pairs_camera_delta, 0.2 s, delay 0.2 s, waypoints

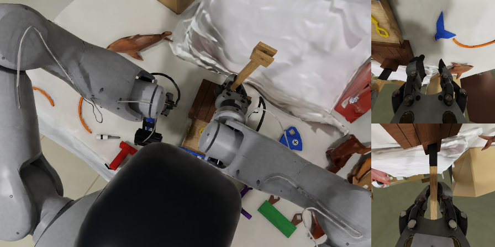R 127 -103 1107, 18 -60 78, -90 -42 -12, 17. L -75 -60 1170, 11 -1 99, -97 -24 10, 31. Camera 1221, 0 -23 -97

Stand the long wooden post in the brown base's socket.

R: position x=-7 y=+1 z=+2 rotation rx=+2.2 ry=+7.2 rz=-2.6 grip=-17 | L: position x=+0 y=+1 z=+0 rotation rx=+0.0 ry=+0.1 rz=+0.4 grip=+1
